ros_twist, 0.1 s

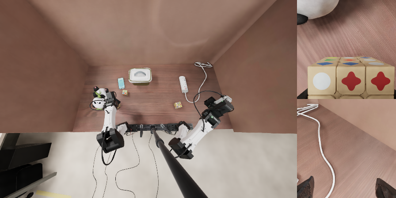R 196 -465 284, 57 -64 -51, -75 -67 1, 60. L 228 377 93, 23 37 -90, 83 -56 -2, 56. Camera 26 45 891, 30 -1 -95, -1 -100 0

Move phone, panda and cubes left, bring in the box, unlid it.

right_twist: {linear: {x: 0.000, y: 0.000, z: 0.000}, angular: {x: 0.00, y: 0.00, z: 0.00}}
right_gripper: {position: 0.060}
left_twist: {linear: {x: 0.000, y: -0.002, z: -0.004}, angular: {x: 0.00, y: 0.00, z: 0.00}}
left_gripper: {position: 0.037}
